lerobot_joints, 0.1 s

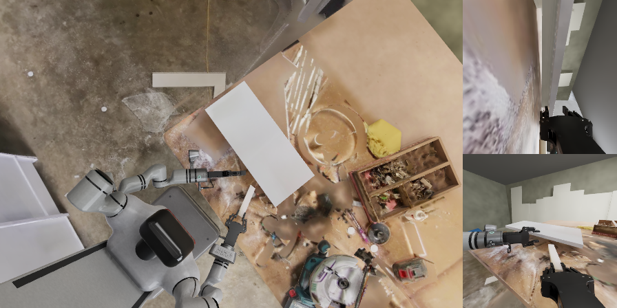R joints -52 121 -114 -90 -60 -39 46, 252 -133 31, 85 41 -34, 43 -90 1, 24. L joints 12 -129 121 65 27 33 -114, 363 -9 58, 78 -61 -12, 9 -7 99, 44. Camera 293 -31 1509, 6 7 -100, 75 -66 0
{"right_j1.pos": -51.9, "right_j2.pos": 121.3, "right_j3.pos": -114.3, "right_j4.pos": -89.9, "right_j5.pos": -59.6, "right_j6.pos": -38.9, "right_j7.pos": 46.2, "right_grip.pos": 37, "left_j1.pos": 12.4, "left_j2.pos": -129.3, "left_j3.pos": 121.5, "left_j4.pos": 64.6, "left_j5.pos": 27.4, "left_j6.pos": 33.1, "left_j7.pos": -113.8, "left_grip.pos": 69}

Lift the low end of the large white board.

{"right_j1.pos": -54.2, "right_j2.pos": 122.4, "right_j3.pos": -113.4, "right_j4.pos": -88.3, "right_j5.pos": -53.1, "right_j6.pos": -38.4, "right_j7.pos": 41.5, "right_grip.pos": 29, "left_j1.pos": -0.7, "left_j2.pos": -129.4, "left_j3.pos": 129.4, "left_j4.pos": 57.0, "left_j5.pos": -2.4, "left_j6.pos": 30.2, "left_j7.pos": -94.8, "left_grip.pos": 68}
